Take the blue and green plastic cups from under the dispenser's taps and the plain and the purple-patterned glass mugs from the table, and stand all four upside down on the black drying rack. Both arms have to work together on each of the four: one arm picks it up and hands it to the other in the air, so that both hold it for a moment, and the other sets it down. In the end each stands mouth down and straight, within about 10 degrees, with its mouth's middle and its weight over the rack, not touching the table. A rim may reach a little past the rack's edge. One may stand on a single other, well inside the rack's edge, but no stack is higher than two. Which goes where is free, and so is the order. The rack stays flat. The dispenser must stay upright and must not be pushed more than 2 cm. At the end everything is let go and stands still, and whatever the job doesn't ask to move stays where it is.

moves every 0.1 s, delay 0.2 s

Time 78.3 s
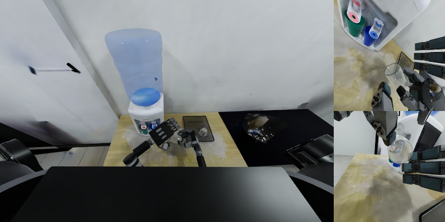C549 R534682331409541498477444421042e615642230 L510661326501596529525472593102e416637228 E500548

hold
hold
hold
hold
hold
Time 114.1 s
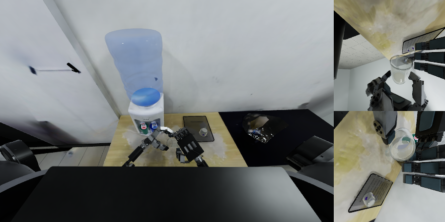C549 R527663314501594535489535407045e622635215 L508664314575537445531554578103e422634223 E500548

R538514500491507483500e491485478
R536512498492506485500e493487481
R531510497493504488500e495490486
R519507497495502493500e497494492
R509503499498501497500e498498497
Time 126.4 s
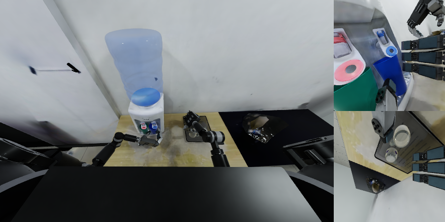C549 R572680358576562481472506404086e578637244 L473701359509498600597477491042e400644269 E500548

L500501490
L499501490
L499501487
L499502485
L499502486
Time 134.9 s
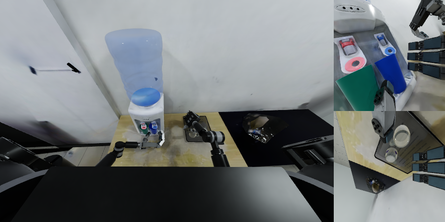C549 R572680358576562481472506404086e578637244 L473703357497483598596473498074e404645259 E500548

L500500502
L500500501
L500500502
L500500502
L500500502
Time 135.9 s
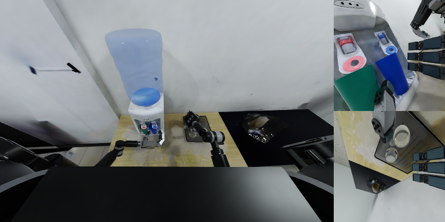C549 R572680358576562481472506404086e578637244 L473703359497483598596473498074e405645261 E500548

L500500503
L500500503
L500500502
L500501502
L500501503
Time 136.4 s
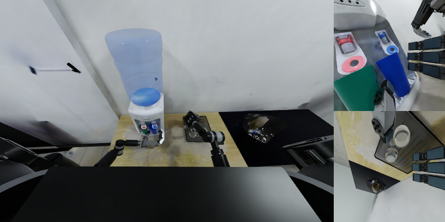C549 R572680358576562481472506404086e578637244 L473702360497483598596473498074e405645262 E500548

L500500503
L500500502
L500500502
L500500502
L500500502
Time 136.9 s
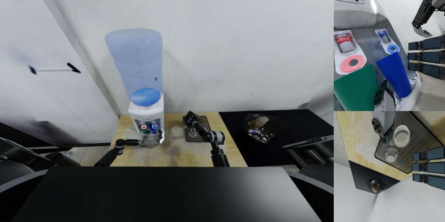C549 R572680358576562481472506404086e578637244 L473702362497483598596473498074e405645264 E500548

L500501502
L500500503
L500500503
hold
L500500501
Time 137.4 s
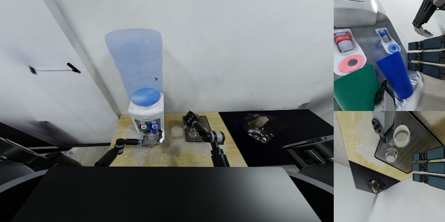C549 R572680358576562481472506404086e578637244 L473702363497483598596473498074e405645265 E500548

L500500502
L500501502
L500500503
L500500503
L500500503
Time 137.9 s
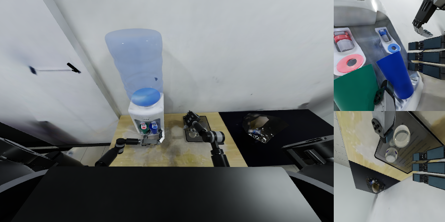C549 R572680358576562481472506404086e578637244 L473703363498483598596473497074e405645266 E500548

L499500503
L500500500
L500500500
hold
hold
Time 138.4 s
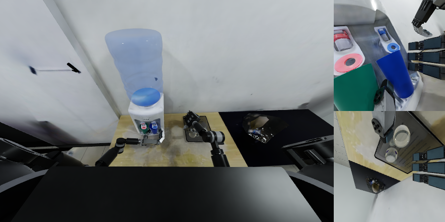C549 R572680358576562481472506404086e578637244 L473703363498483599596473497074e405645266 E500548

hold
L500500502502500502500
L501499503504499504500
L500500502503499503500
L500500502503499503500
L501499503505499505500
L500499502504499504500
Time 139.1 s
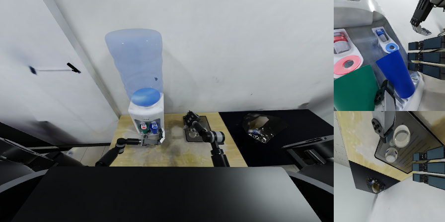C549 R572680358576562481472506404086e578637244 L474703364498479598597477497074e406645265 E500548

L500499502503499503500
L500499503504499504500
L500499503504499503500
hold
hold
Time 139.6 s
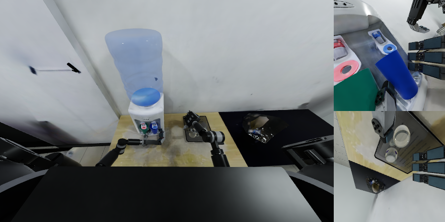C549 R572680358576562481472506404086e578637244 L474703364499472596599484497074e407645263 E500548

hold
hold
L499500501500499500491
L499500501500499500491
hold
hold
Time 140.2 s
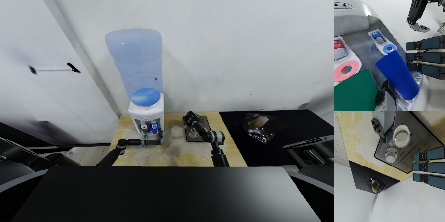C549 R572680358576562481472506404086e578637244 L474703365498471596599485497065e407645262 E500548

hold
hold
L500500500500500501485
L500500501500500500485
hold
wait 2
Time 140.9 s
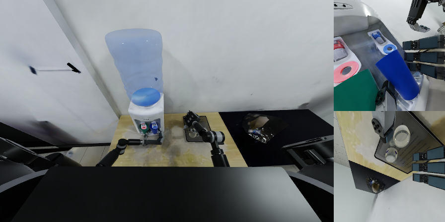C549 R572680358576562481472506404086e578637244 L474703365498471596599485497050e407645262 E500548

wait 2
L500500498
L500500496
L500501496
L501501497
L501501497
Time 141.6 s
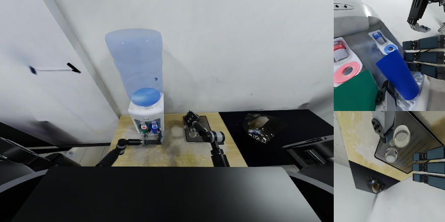C549 R572680358576562481472506404086e578637244 L474702365498471596599485498050e407645262 E500548

L500500497
L500500497
L501501496
L501501497
L500501497
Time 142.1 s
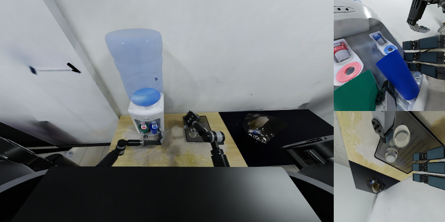C549 R572680358576562481472506404086e578637244 L474702364498471596599485498050e406645261 E500548

L500500497
L501501497
L501501498
L500500498
L500500497
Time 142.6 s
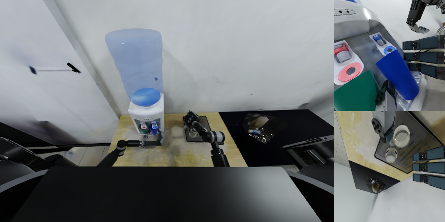C549 R572680358576562481472506404086e578637244 L474702362498470595599485498050e406645259 E500548

L501501497
L501501498
hold
hold
hold
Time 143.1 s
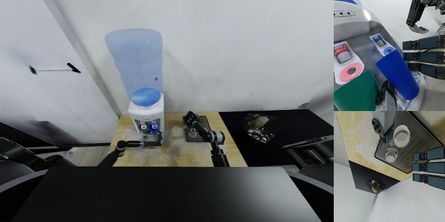C549 R572680358576562481472506404086e578637244 L474702362498470596599485498050e406645258 E500548

hold
L502499496494501500500
L504498493489501500500
L506497491488501500500
L506497492488501499500
L505499490494501500500
L503501487
L502501486
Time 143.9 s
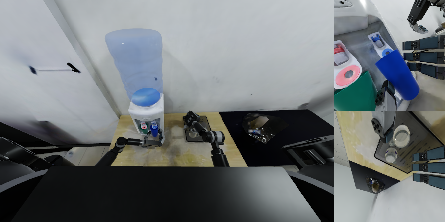C549 R572680358576562481472506404086e578637244 L476700358498489599599484501050e404645258 E500548

L502501485
L502501488
L502502488
L501502487
L501502486
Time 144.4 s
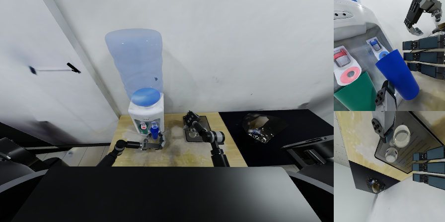C549 R572680358576562481472506404086e578637244 L477701351498489599599484500050e404645252 E500548

L501502486
L501502486
L501502488
L501487486
L501472483
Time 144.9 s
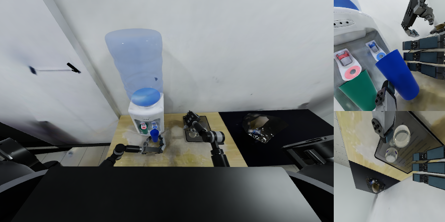C549 R572680358576562481472506404086e578637244 L477702344498489599599485500050e403645246 E500548

L501468481
L501467481
L501481489
L501496497
hold
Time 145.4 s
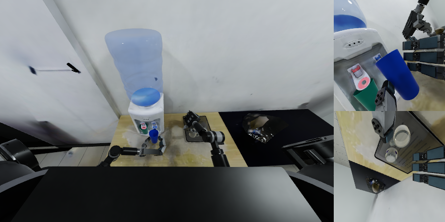C549 R572680358576562481472506404086e578637243 L478688336498489599599484500050e400643236 E500548

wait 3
R497501500e500500500
R489501499501500505500e501500497
R479502498503500511500e503501493
R467501497504500516500e505501491
R458499494504501520500e506501489
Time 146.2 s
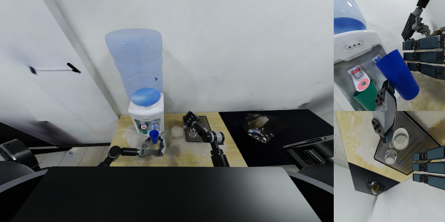C549 R569681358573566482471505404086e578637243 L478687335498489599599484500050e399643236 E500548

R451497491504501525500e507501486
R447493488504502529500e509500483
R445489484503503533500e510500482
R446484481502504535500e511499480
R449479478499506538500e511499479
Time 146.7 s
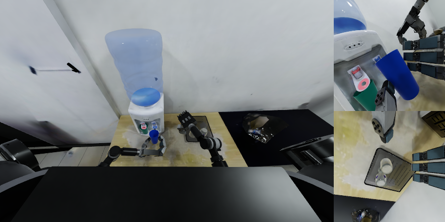C549 R543678354534593486468498405086e582637235 L478687335498489599599484500050e399643236 E500548

R458475477498507539500e512498479
R467472477497509540500e513497478
R476471477494510541500e512496478
R487472479492512540500e513495479
R500476483492514537500e513495480
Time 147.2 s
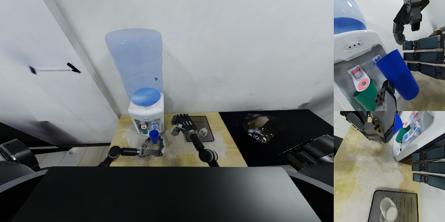C549 R519665342460591485466470411086e588636224 L478687335498489599599484500050e399643236 E500548

R509480486491515536500e513494480
R517488487490515532500e512493481
R524495489490516529500e511493483
R527501490490516525500e510494485
R528505491491515521500e509494486
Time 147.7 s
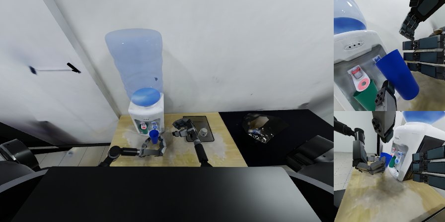C549 R522654334410542493476437426086e594633214 L478687335498489599599484500050e399643236 E500548

R526507491492513517500e508494489
R523508492493511513500e507495491
R517507494495508509500e505497493
R510505496497504505500e503498496
R504502499e501499499
